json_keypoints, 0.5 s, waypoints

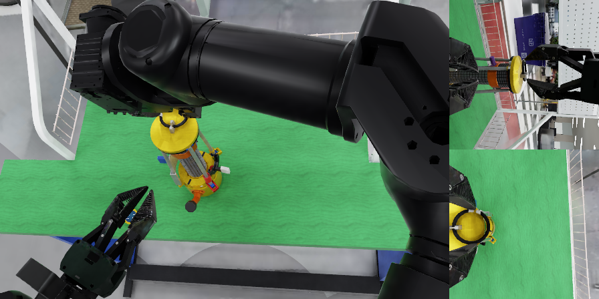R 474 20 265, 23 0 -97, -1 -100 0, 50. L 351 61 215, 90 -40 -14, -41 -91 0, 11. Camera 160 -200 874, 38 19 -91, 10 -98 -16
{"right": {"points": [446.1, 19.8, 382.2, 473.9, 54.6, 265.5, 473.3, -14.9, 265.3]}, "left": {"points": [242.7, 109.1, 231.5, 344.7, 46.2, 215.0, 357.6, 74.9, 214.9]}}

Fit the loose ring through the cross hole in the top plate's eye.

{"right": {"points": [447.2, 34.7, 381.9, 476.2, 36.6, 264.7, 468.8, 11.0, 265.5]}, "left": {"points": [242.7, 109.1, 231.4, 344.7, 46.1, 215.0, 357.6, 74.8, 214.9]}}
